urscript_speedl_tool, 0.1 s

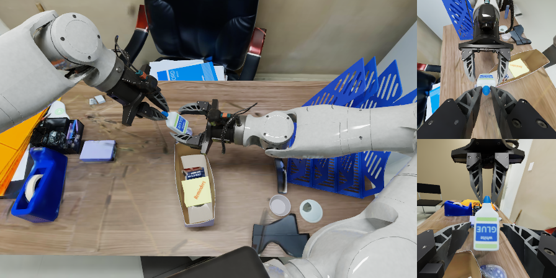R -79 578 319, -96 18 23, 21 -10 97, 63. L -112 529 321, 52 85 -3, -22 10 -97, 14. Camera 770, 0 90 43, 100 0 0

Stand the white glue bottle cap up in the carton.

speedl(in_tool([0.008, -0.005, 0.003, 0.01, 0.03, 0.01]), a=5) # right
rq_move(43) # right
speedl(in_tool([0.000, 0.000, 0.000, 0.00, 0.00, 0.00]), a=5) # left
rq_move(255) # left
